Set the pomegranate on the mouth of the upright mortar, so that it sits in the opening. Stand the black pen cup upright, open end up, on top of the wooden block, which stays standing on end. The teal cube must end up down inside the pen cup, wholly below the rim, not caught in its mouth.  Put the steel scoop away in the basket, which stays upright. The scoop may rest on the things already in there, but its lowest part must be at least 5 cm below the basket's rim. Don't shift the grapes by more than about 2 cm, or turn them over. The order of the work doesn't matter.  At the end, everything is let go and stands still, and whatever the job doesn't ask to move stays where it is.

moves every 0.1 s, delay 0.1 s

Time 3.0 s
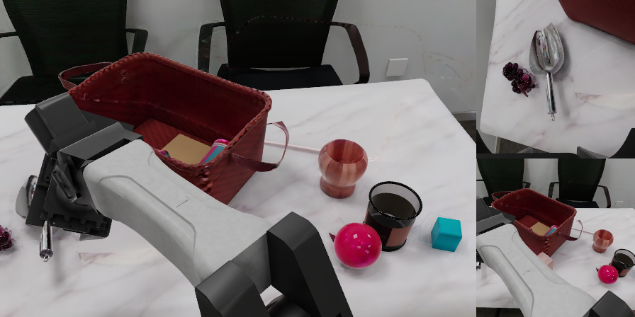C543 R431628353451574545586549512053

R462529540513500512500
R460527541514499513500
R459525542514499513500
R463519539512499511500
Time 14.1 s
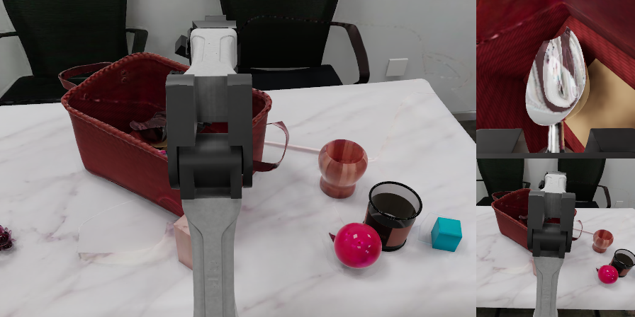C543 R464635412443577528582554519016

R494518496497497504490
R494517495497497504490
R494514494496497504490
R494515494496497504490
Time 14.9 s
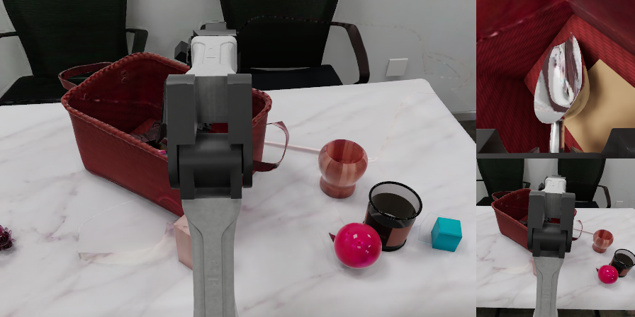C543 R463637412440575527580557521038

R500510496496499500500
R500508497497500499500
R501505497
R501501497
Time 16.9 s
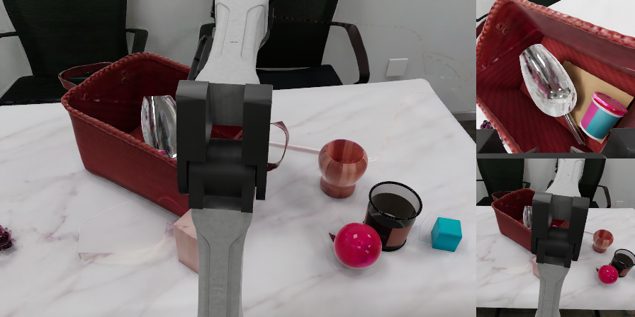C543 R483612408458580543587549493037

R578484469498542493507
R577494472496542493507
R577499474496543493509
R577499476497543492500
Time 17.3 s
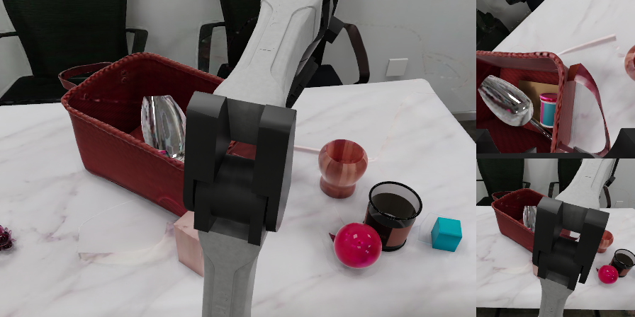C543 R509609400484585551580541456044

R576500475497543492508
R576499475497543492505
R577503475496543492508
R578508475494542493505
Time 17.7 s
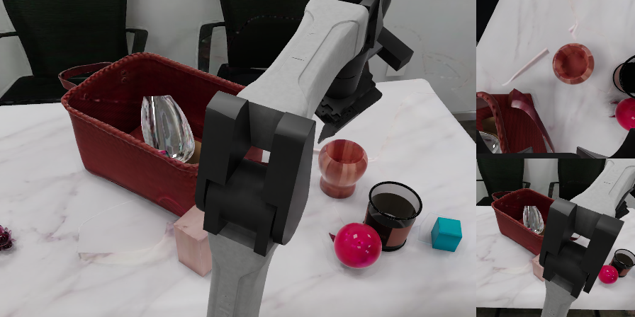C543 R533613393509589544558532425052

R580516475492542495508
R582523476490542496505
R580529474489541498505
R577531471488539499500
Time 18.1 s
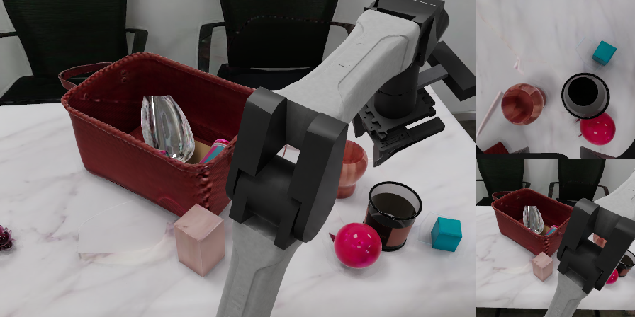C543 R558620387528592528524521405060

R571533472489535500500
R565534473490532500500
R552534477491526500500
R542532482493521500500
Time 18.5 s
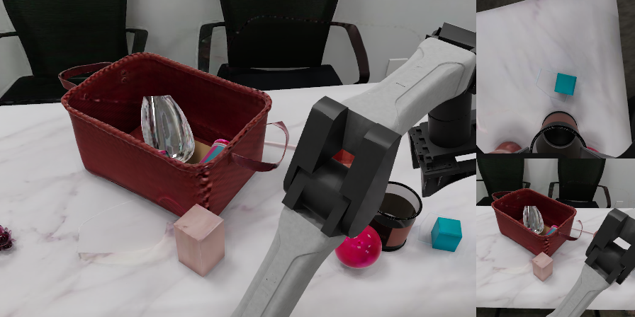C543 R583634381533594506492509401061

R527524487495515500500
R519518491498511499500
R511508493499508499500
R509503494500506499500
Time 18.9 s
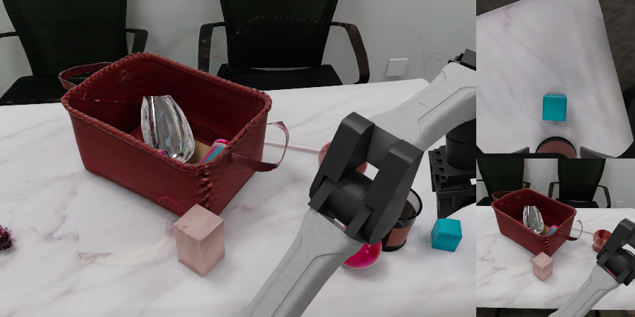C543 R591643378532595496480503402061

R508503495500505499500
R508502495500504499500
R508502495500504499500
R508501495500504499500
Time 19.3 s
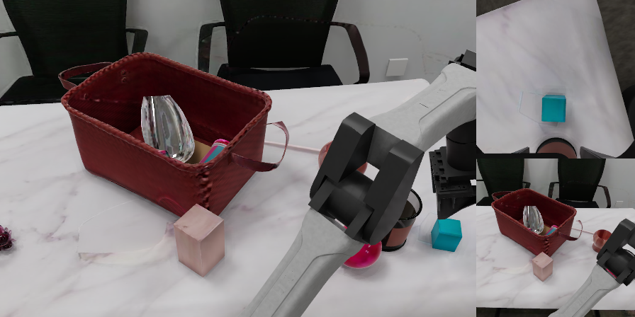C543 R591644378532595496479502402061

R508501495500504499500
R507501496500504499500
R504499497
R501498499
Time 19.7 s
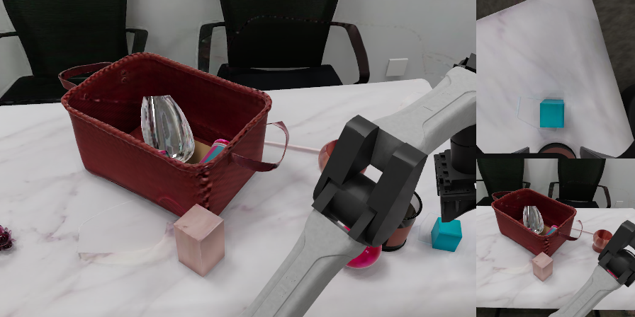C543 R593645376532595494476502403061

R499498501
hold
hold
hold
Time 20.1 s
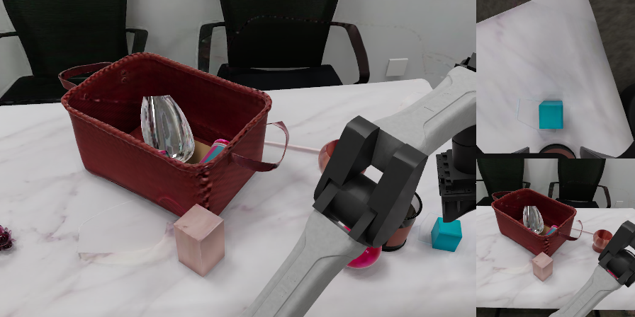C543 R594644376533594494475503403061

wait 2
R503502501501499499500
R506504502
R512515503
R518525504502499498500
R520531503
R520532500502499498500
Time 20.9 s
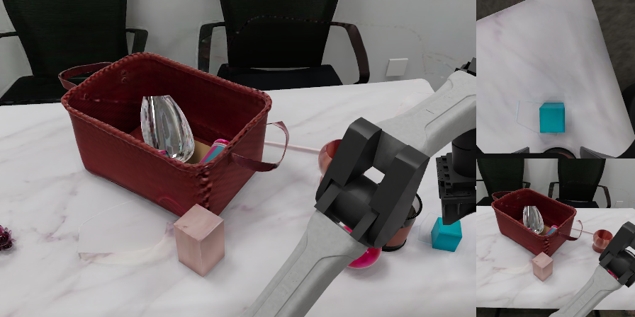C543 R595648377532594494475502403061

R517528499
R514524500
R510519500
R508516501501498499500
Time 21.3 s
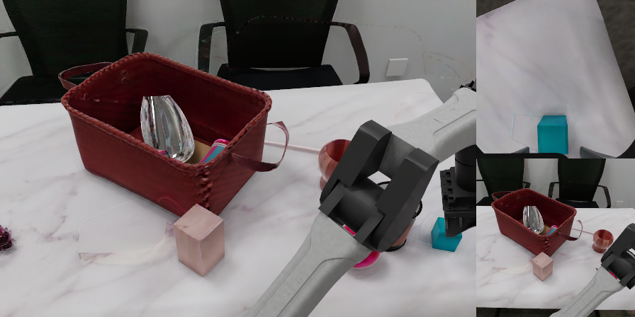C543 R598655376532594493473502404061

R507511501
R507508501
R506508500
R505508499
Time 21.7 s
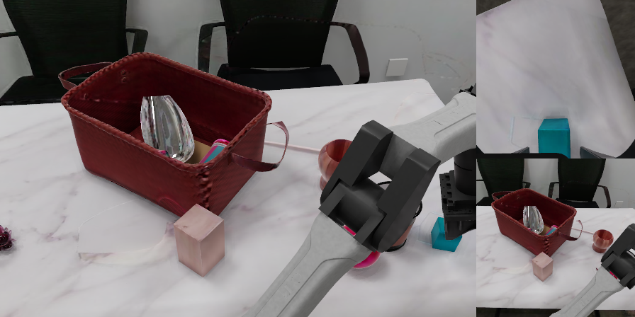C543 R599656376533594494473503404061

R504508499
R504508499
R503507499
R502504500
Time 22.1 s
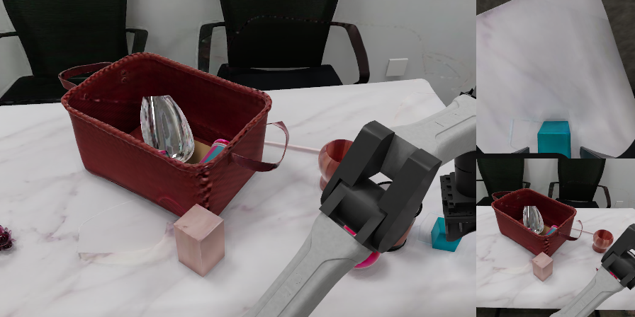C543 R599657376533594494474503404061

R501502501
hold
hold
hold
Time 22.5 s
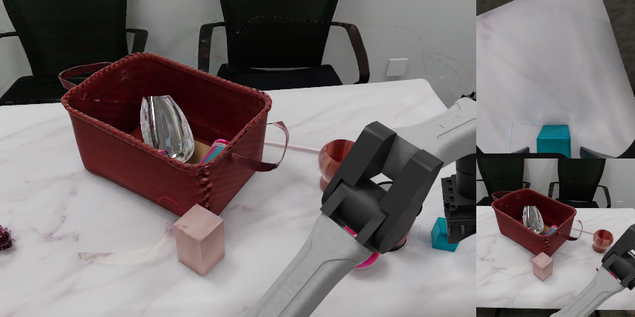C543 R600658375534594494475503403061

hold
hold
R499500501500500501460
R499500501500500501460
R499500501500500501460
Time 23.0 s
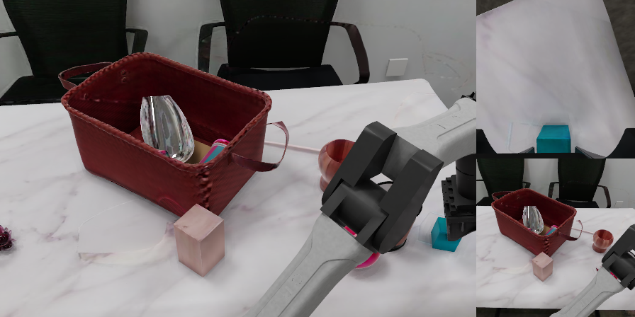C543 R600658375534594494475503403042

R499498500500500501464
R499499500500500501464
R499498499500500501464
R498497498
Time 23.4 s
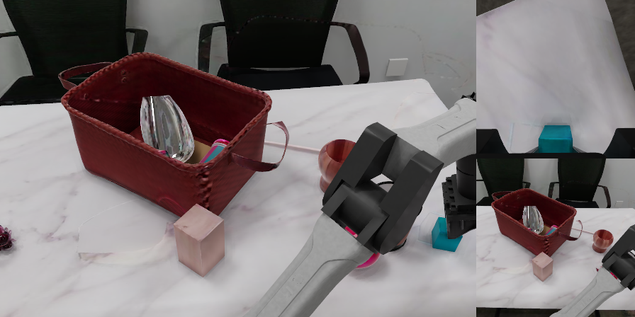C543 R600658376534594495475503403036

R498496497499500500490
R497492496
R497487496499500501490
R497475497499496500490
R498464498500492498490
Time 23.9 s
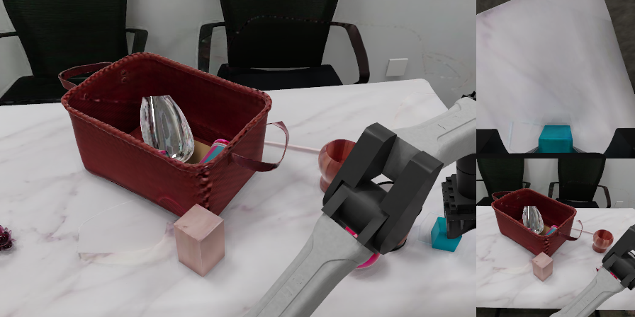C543 R600657376533594494475503403036

R496450499502483495490
R491439499502475493490
R483425500503468491490
R478410501504464489490
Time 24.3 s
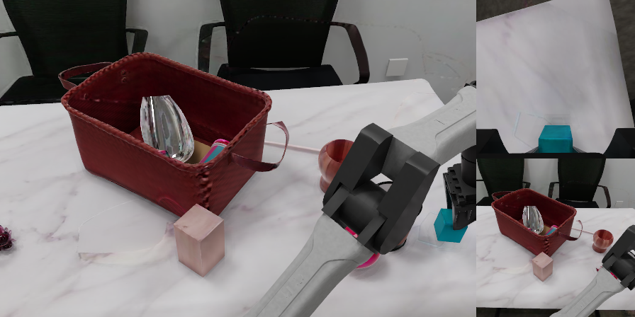C543 R599650376534594500491503400036

R470411504504462490490
R463422505501461493490
R455441511499460496490
R449454515498460498490
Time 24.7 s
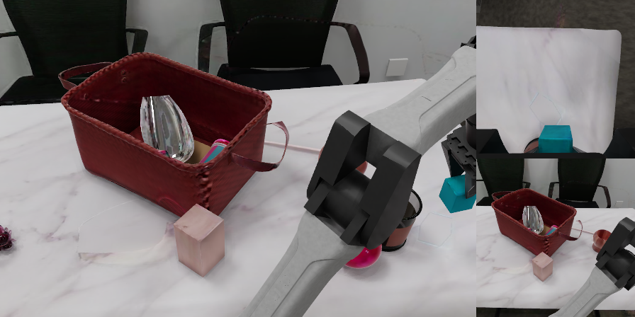C543 R592629377538591516524506403036

R448472514497463500490
R451484512498467500490
R461498506497474500490
R474504505499479499490
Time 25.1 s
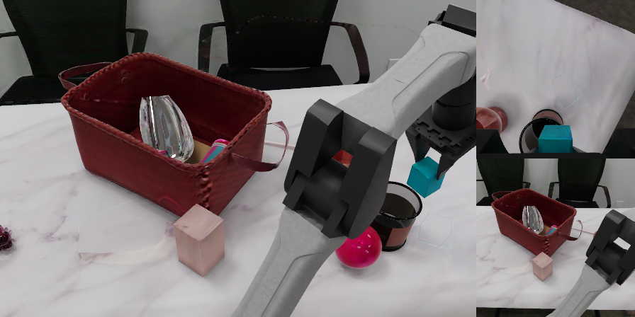C543 R576625381527594523556504417036

R488503507502484497490
R495499507503488496490
R498491507505492494490
R498486507505495493490
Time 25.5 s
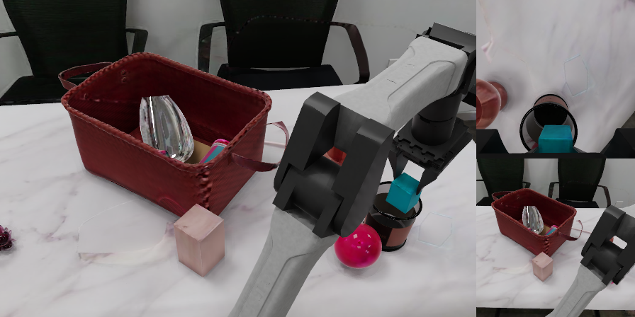C543 R570633380518596521567504426036

R498483506505496493490
R498480506506497493490
R498478506506497493490
R498479506506498493490
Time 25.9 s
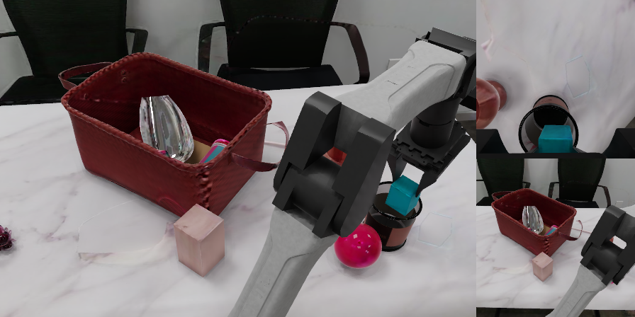C543 R570634380517596521568504427036

R498479505505498494490
R498480505505498494490
R499486504504499496490
R500493502502500498490
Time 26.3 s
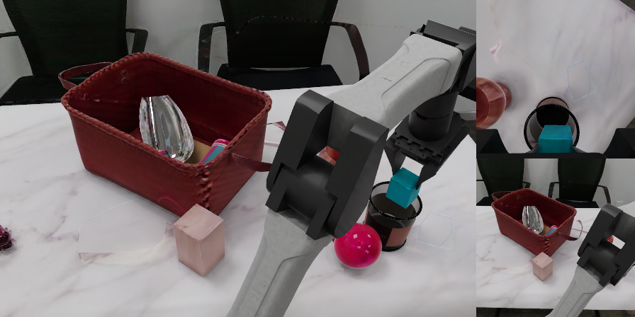C543 R570630381521594525570504428036

hold
R500505499
R500505499
R500505499
R500505499
R500505499
R500505499
R500505499
R500504499
R500504499
R500504499
R500504499
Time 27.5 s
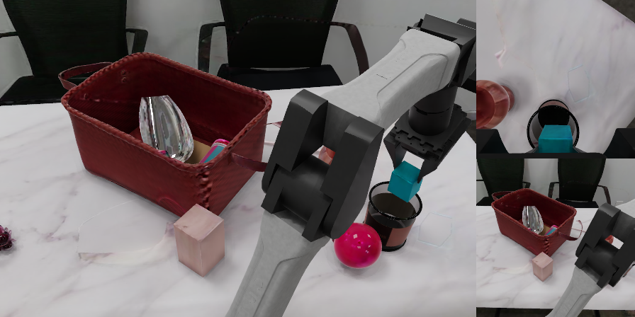C543 R570628382523593527570504429036

R500502499
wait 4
R500501502501499500490
R502503504502499499490
R502515506504499500490
R502527508506498502490
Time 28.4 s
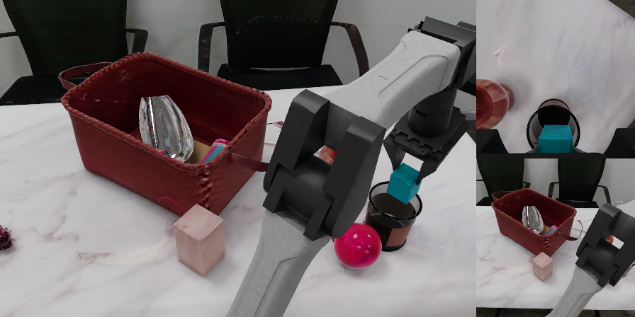C543 R569630382521594526570504429036

R502534507505498501490
R506529507506499498490
R510519508507500495490
R511512507507500493490
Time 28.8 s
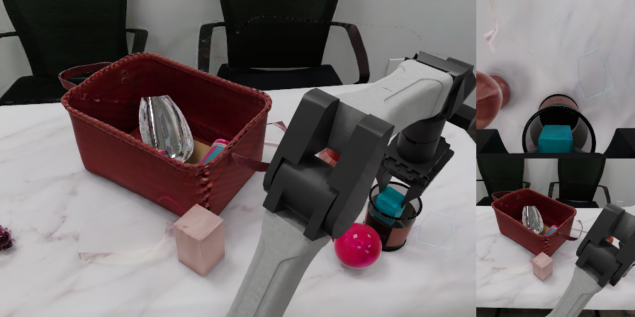C543 R566644381513596524570508429036

R512505507507500493490
R511502506507500493490
R511497506506500493490
R510495505506500494490
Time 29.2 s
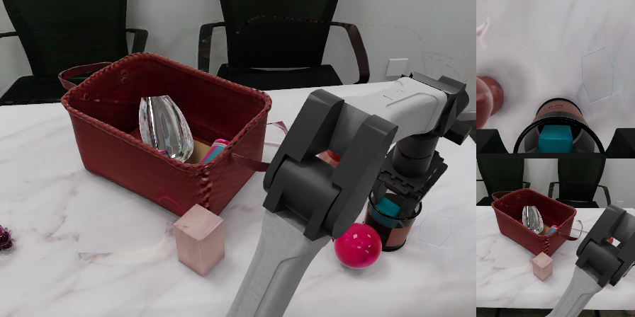C543 R566651382513596525570508430036

R509491504505500494490
R508491503505500495490
R507491502505500495490
R506491502504500495490
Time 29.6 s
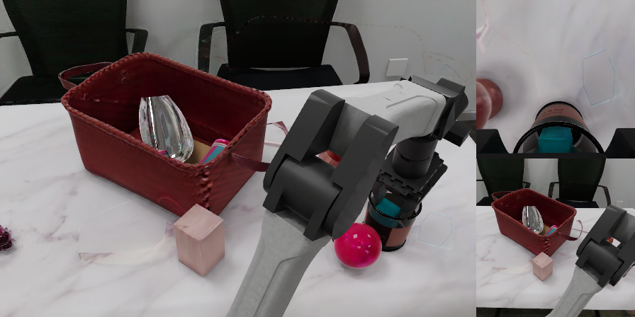C543 R567651382514596526571508430036

R506490501504500496514
R507488502504500495507
R506488502504500496507
R505489501504500496500
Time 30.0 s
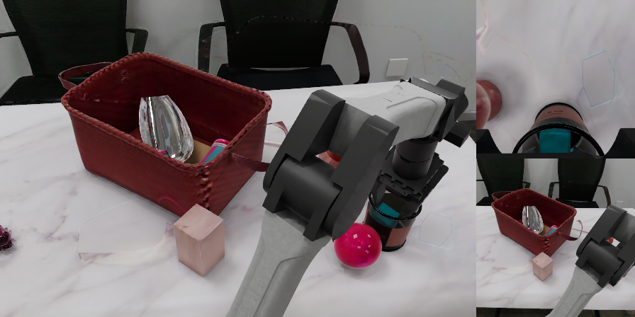C543 R567651382515595527571508430044

R503492500502500497500
R501497500
hold
R499504499
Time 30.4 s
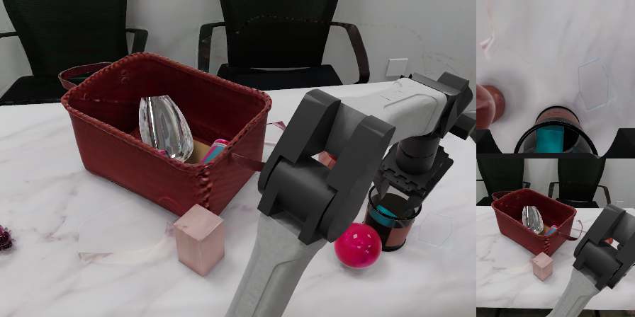C543 R569648383519593530571508430043

R499504499
R499504499
R499503499
R499503499
R499503499
R499503499
R499503499
R499503499
R499503499
R499503499
R499503499
R499503499
R499503499
R499503500
R499502500
R499502500
R500502500
R500502500
R500502500
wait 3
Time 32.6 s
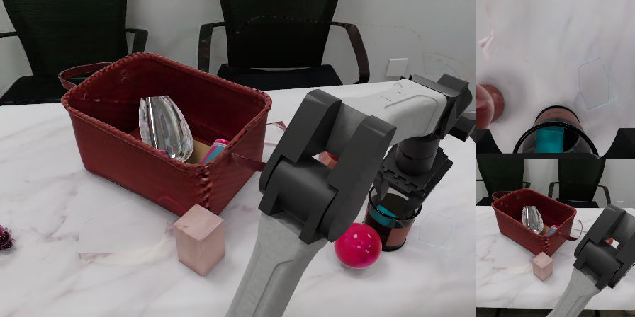C543 R569649383518594529571508430043

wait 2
R498497499500500501500
R497495497499500501500
R496485496
R496474496499500501500
R501462497500499499500
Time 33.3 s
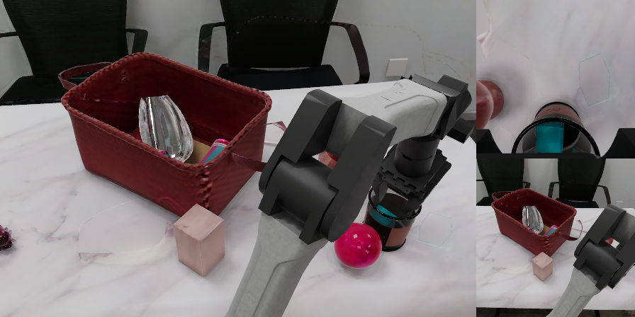C543 R567648381516595528571508430043

R505456497502498496500
R508466486502498494500
R510477473501499493500
R513490468501501493495
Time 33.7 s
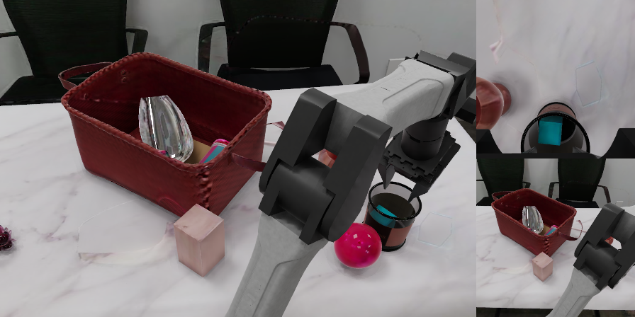C543 R569640381518594529572507431043

R517496470503501491495
R519502487504500491500
R519507502505500491500
R518505511505499491500
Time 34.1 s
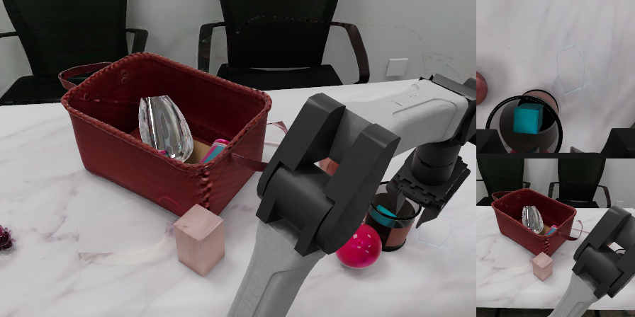C543 R571645372518595526571506429037

R516507511505499493500
R513506509503500494500
R511508507502500496500
R508507505502500497500
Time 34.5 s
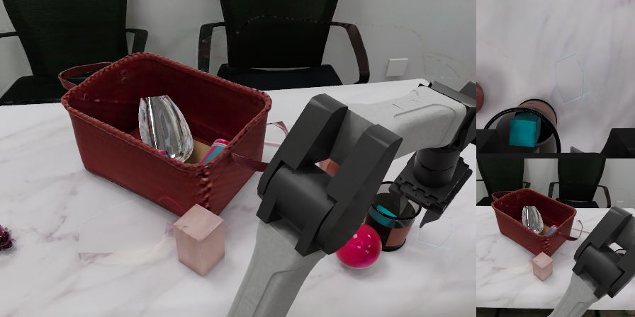C543 R574647373522593529571505430037

R507505503501500497500
R506503503501500497500
R506501504502500497500
R506501503501500497500
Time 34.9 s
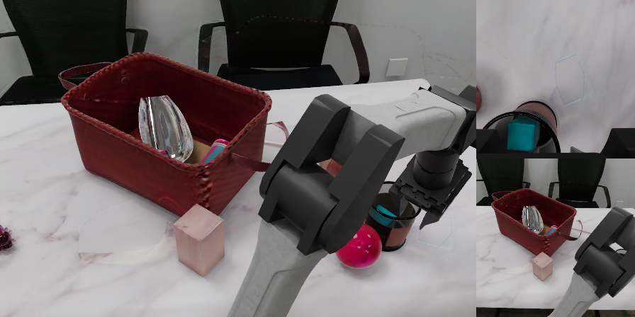C543 R574648374522593529571505430037

R506501503501500497500
R505501502
R504500501
R502500500
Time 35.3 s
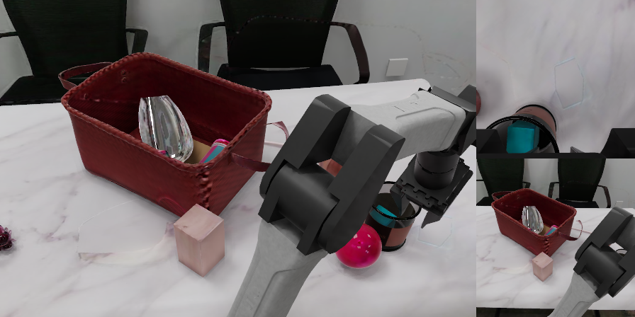C543 R575648375524593530571504430037

hold
hold
hold
hold
R499500500500500501463
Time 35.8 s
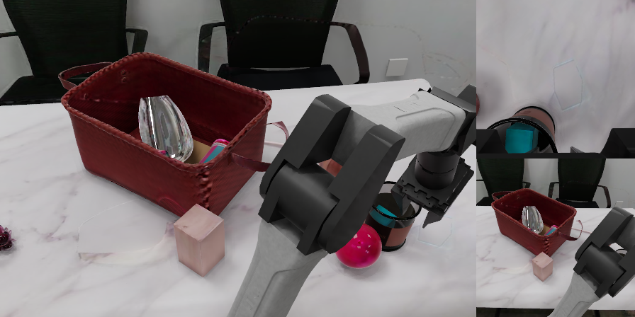C543 R576648375524592530571504430037

R499500500500500501463
R499500500500500501477
hold
hold
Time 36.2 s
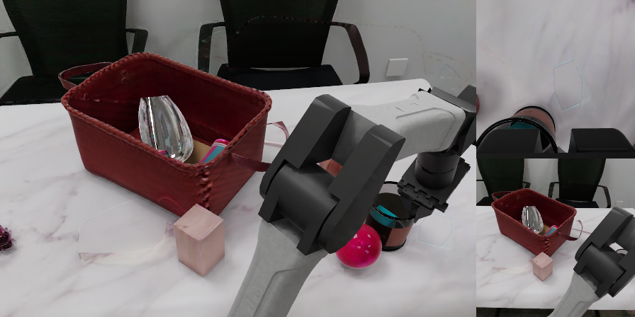C543 R576648375524592530571504430003

hold
R499499500
R499498500
R500494498
R501491497499499502497
R505480495498500502497
R509470492498501502497
R506454488
R501444483500502500497
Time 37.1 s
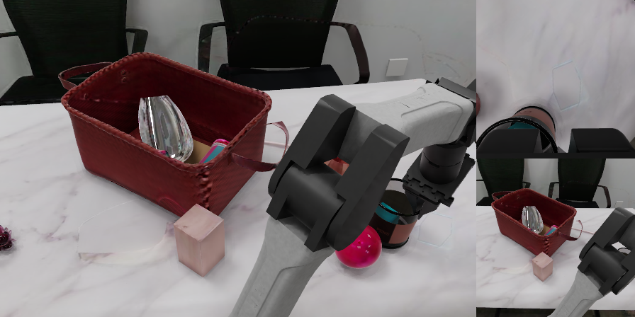C543 R578645375523593528571504430003

R481441479500500500497
R463441477500498501497
R441443476500495501497
R429438478502492499497
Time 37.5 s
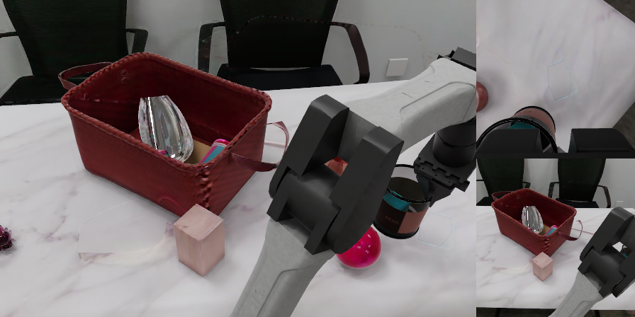C543 R576633370522594526571503429003

R418442482503487498497
R414452487503484498497
R413465491502481499497
R414474493502479501497
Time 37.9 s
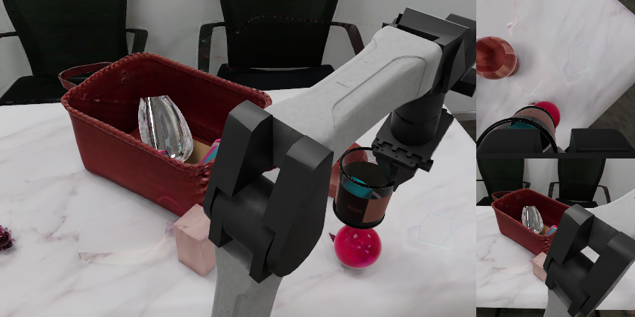C543 R553617365521593530579502439003

R416479496502476501497
R417482498502473501497
R420486502503471501497
R425489504503471501497
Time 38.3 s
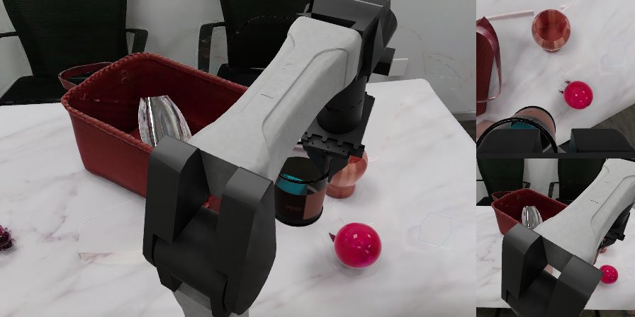C543 R526612364512593534593502463003

R436493504503474501497
R446496504503478502497
R461498501503484502497
R470497500504488502497
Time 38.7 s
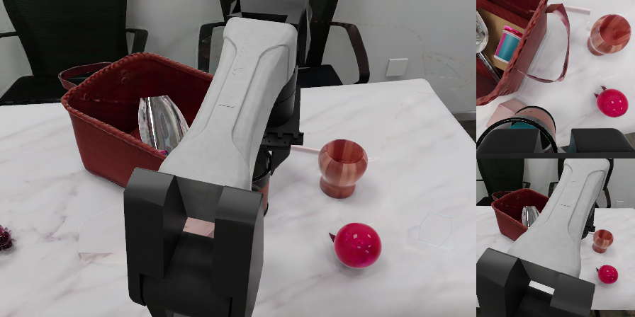C543 R506612366502594535600502490003

R480495498505492501497
R486493498506495501497
R491491498506497501497
R493490498506498501497
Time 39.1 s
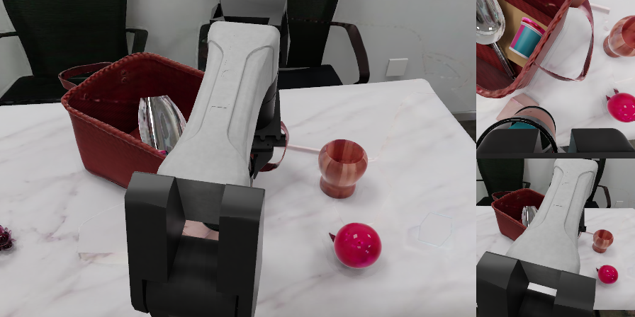C543 R501614366499594533600502498003

R493490499506498501497
R493490499506498501497
R493490499506498501497
R494491499506498501497
R496494500504499501497
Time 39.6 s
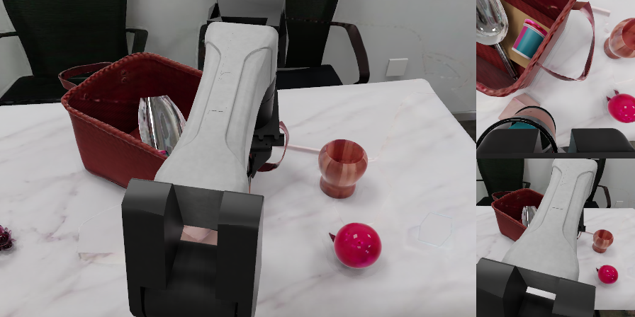C543 R500612365498593536600502499003

R498498501
R499502503
R500502503
R500502502
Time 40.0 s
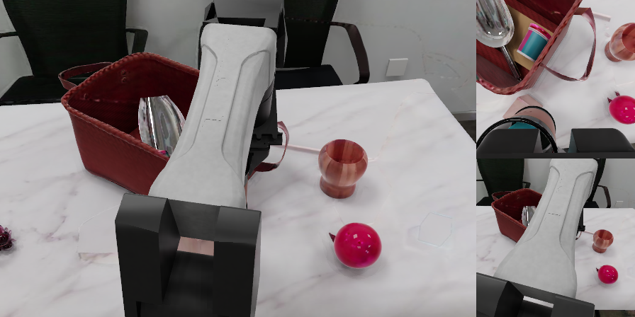C543 R499611365497592538600503500003

R501502502
R501502501
R501502501
R501502501
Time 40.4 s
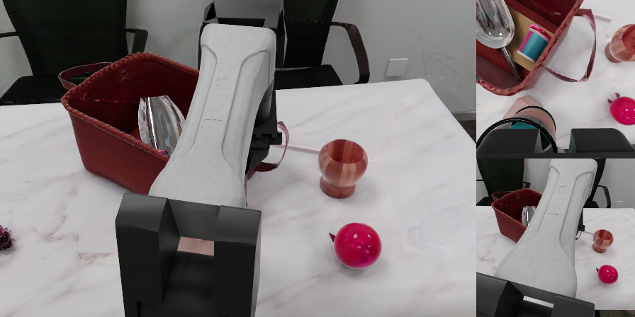C543 R499611365497592539600503500003

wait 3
R499501501500499500497
R496501502
R487502508501494500497
R478503514501489500497
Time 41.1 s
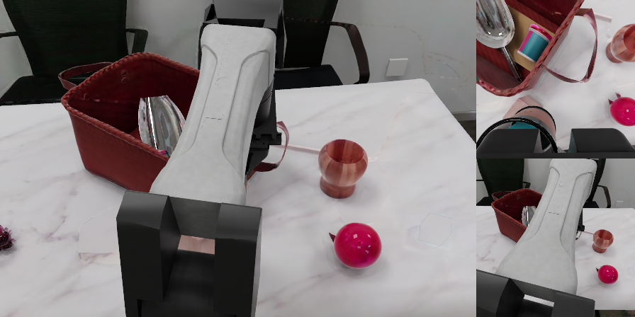C543 R498611365496592538600503501003

R477510516501489500497
R481517516501491500497
R490520510501495500497
R496519506
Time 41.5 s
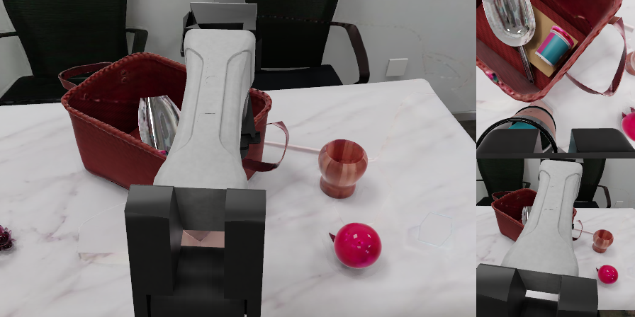C543 R491616368492593537599504512003

R499515504
R499510503502500499497
R499504503503500499497
R500500502504500499497
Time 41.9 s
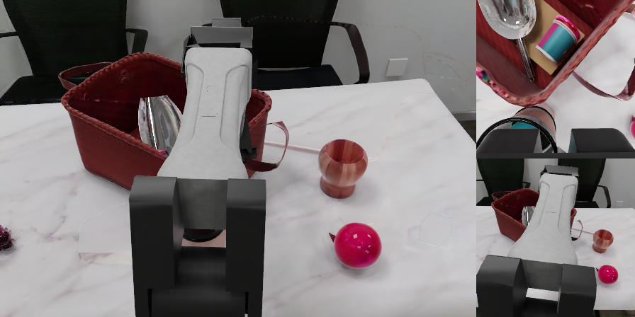C543 R490623369491594534599504513003

R501499501503500499497
R501499499
R501498498
R501498498
